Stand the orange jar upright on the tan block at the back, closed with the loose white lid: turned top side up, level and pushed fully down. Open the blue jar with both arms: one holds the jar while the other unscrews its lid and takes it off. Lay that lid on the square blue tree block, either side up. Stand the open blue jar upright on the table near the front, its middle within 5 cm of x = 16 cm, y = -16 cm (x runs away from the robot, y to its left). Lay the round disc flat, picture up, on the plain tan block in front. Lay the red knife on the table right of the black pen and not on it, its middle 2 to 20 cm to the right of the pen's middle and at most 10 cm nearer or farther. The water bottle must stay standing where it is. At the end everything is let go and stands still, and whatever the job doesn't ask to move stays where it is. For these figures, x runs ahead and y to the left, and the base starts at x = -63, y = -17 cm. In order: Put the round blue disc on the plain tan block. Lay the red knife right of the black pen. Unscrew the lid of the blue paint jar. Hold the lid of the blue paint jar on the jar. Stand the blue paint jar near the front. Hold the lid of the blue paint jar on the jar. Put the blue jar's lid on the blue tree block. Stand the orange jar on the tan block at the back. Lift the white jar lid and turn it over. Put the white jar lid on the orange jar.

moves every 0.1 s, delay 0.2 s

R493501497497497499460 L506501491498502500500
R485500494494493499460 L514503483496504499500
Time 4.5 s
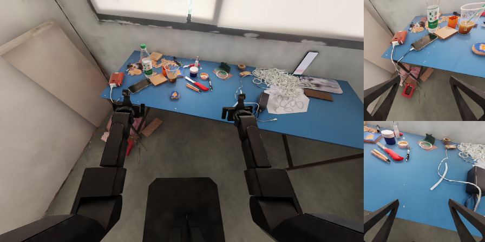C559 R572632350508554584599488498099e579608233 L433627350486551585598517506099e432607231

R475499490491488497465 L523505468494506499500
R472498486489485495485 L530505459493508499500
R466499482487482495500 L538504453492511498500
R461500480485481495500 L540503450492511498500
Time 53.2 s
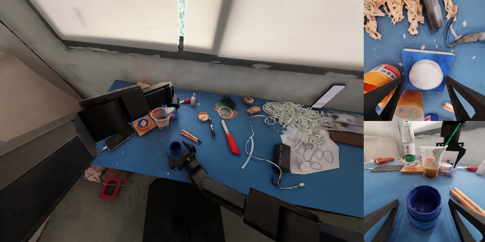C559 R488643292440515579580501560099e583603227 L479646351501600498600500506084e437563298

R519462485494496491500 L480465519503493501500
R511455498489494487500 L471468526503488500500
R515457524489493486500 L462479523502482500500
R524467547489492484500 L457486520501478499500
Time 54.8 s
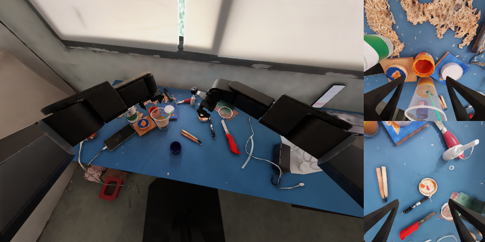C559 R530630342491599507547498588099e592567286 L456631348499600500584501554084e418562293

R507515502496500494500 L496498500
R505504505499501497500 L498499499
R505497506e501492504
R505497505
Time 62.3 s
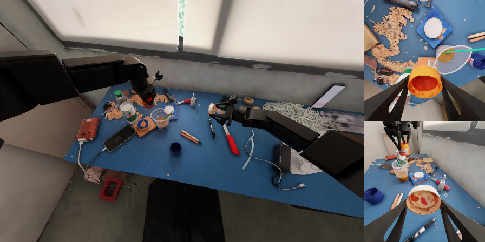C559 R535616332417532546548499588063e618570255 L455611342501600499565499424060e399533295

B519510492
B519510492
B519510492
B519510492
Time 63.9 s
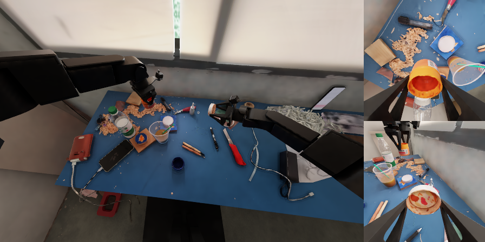C559 R539619339417532546548499588063e622573262 L459613350501600499565499424060e403536302

B519510492
B519510492
B519510492
B519510492
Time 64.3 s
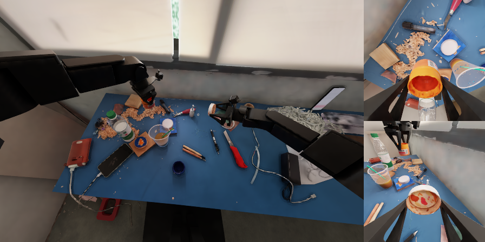C559 R539615339416532545547499588063e624569263 L459610348501600499567499425060e404532300

B519510492
B519510492
B518510492
B518510492
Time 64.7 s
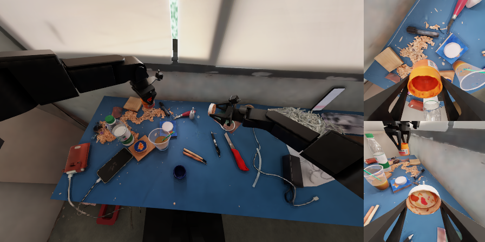C560 R537614334416532544546499589063e622568258 L457609343501600499567499426060e402531294

B518510492
B519510492
B519510492
B519510492
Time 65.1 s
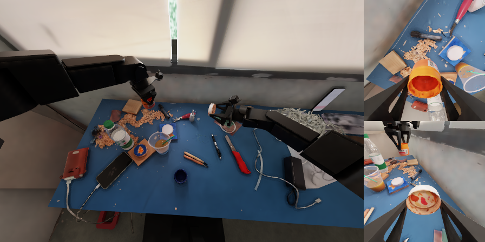C559 R535614335417532546548499588063e619568258 L456608345501600499565499424060e400531298

B519510492
B519510492
B519510492
B519510492
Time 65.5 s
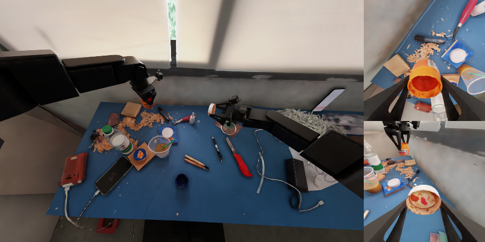C560 R536617339416532544546499589063e622571264 L456611348501600499567499426060e401534300

B518510492
B518510492
B518510492
B514508495
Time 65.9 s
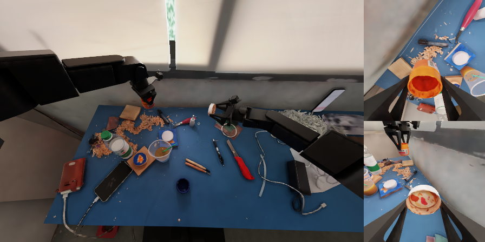C560 R537619336417532545547499588063e622573260 L457614346501600499566499425060e402536298

B510506497
B506503498
hold
hold
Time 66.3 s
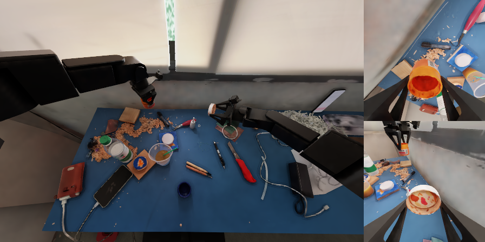C559 R537617335417532545547499588063e622571259 L457612344501600499567499425060e401534296

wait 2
R494497494502500505490 L490505500500502500490
R488494489504500509490 L481511501500503500490
R477493477507500513490 L464520502499503501490
R467489469509499518490 L452527504499503501490
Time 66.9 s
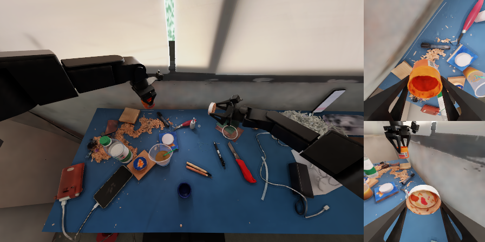C560 R539614333416526548549498587063e622572254 L458612344502600500562498422060e402533296

R464485465510498522490 L441534504499502502490
R464482467511498525490 L437539502499503502490
R482482476512499525490 L438539501498503503490
R497483483512499524490 L439537501498502503490
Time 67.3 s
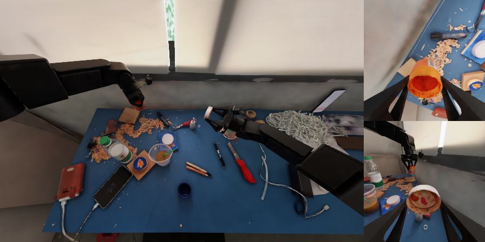C560 R531610323413498550550498587063e620577249 L443619346503600501555499416060e398534293

R520487497511501522490 L451534502499501502490
R533490504510501522490 L460532500498499503490
R536494508509502518490 L479528498
R533496511508502515490 L494525498e510517503
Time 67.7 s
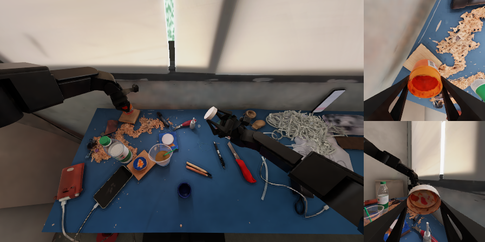C560 R536599317422454543548499587063e617582246 L420632347502600501550500414060e398537291

R523493511506501512490 L508522498e511517504
R515496510504501508490e492506505 L511520498
R505499505502500504490e493507501 L507512500
R498501504 L507507500
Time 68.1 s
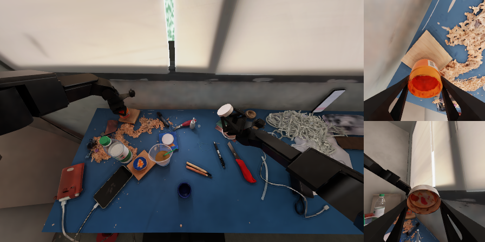C560 R546597319431439539549500587063e616582247 L417638346500600499551500414060e399540292

R496501501 L507506499
R496501500 L509506499
R496501500 L508506499
R496501500 L508506499
R496501500 L507505499
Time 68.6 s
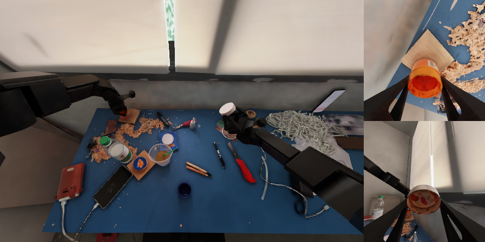C560 R548596320433437538550499587063e615583247 L417640347500600499551500414060e401542292

R498500500 L504502500
hold
hold
hold
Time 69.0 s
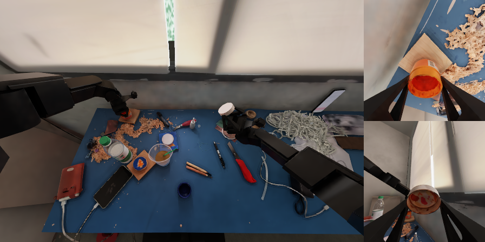C560 R547596320433436538550500587063e615583248 L419641347500600499551499414060e401542293

L501501500500501500529
L500501500500501500529
L500500500500500499527
L500500499500500500507
hold
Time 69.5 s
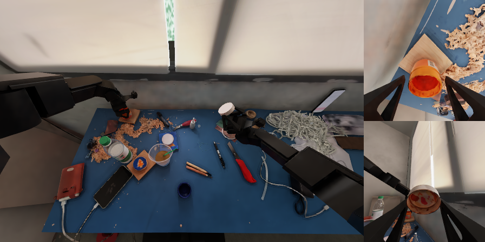C560 R547596320433436538550500587063e615583248 L419641347500600499550499414084e402542293

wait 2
L500488499
L499476499
L508459500500499497500
L509445504501498497500
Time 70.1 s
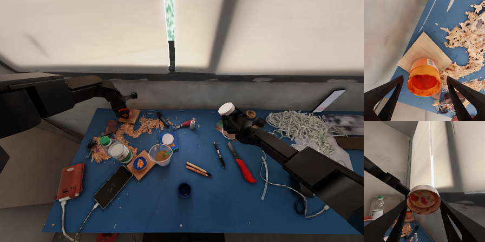C560 R547596320433436538550500587063e615583248 L420640345499600497550497413087e400541292

L532449501499497494500
L555461494495495490500
L567472489493497489500
L570475490493497490500e509507506
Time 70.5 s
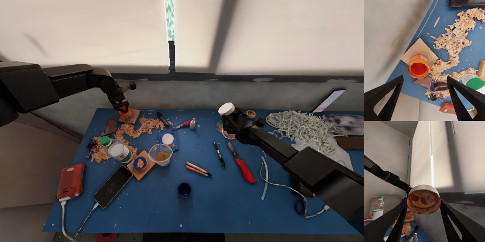C560 R547596320433436538550500587063e615583248 L426624344505600493557492418087e396535290

L575474491493497489500e514508510
L579476488492496487500
L572480484491497490500
L571479485492497489500
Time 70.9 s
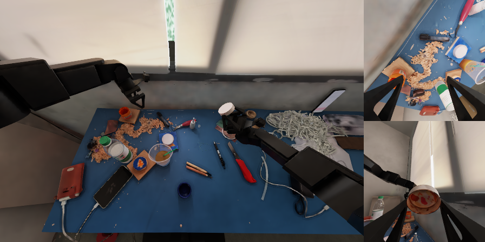C560 R547596320433436538550500587063e615583248 L454614341521596482563472428087e400537293

L572477485492496489500
L571477484491496489500
L571477483491497489500e528502517
L570478484491496489500e530501517
